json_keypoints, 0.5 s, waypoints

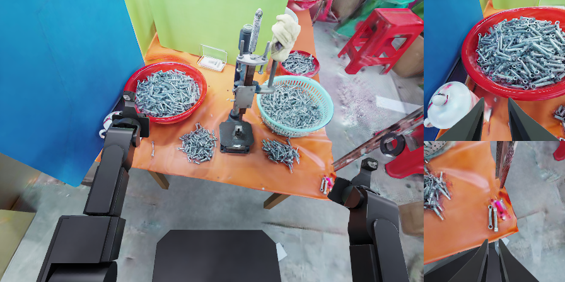R 378 -364 107, 48 -24 -84, -44 -90 0, 12. L 605 273 165, 84 11 -53, 1 -98 -18, 28. Base. Camera 217 24 674, 50 0 -87, 0 -100 0
{"right": {"points": [319.6, -335.2, 207.9, 384.5, -349.3, 106.7, 370.5, -377.9, 106.7]}, "left": {"points": [504.1, 259.6, 228.9, 605.3, 248.7, 160.9, 604.5, 296.5, 169.5]}, "base": [0.0, 0.0, 0.000]}

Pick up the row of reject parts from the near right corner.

{"right": {"points": [319.7, -335.1, 207.9, 384.7, -349.0, 106.7, 370.6, -378.0, 106.7]}, "left": {"points": [504.1, 259.8, 228.9, 605.2, 248.5, 160.8, 604.4, 297.1, 169.4]}, "base": [24.9, 2.0, 0.000]}
